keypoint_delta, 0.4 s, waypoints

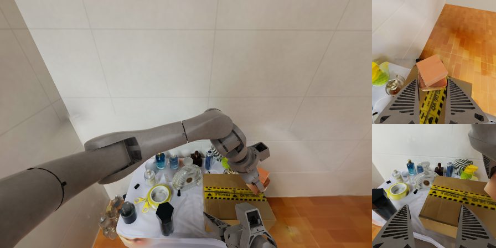R 133 569 286, -21 61 77, 97 3 24, 119. L 293 548 396, 51 84 19, 33 1 -94, 67. Base. Camera 743, 0 55 84, 100 0 0

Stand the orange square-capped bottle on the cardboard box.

R500500500496500499504500501 L498514498497499509505500490 B500500500
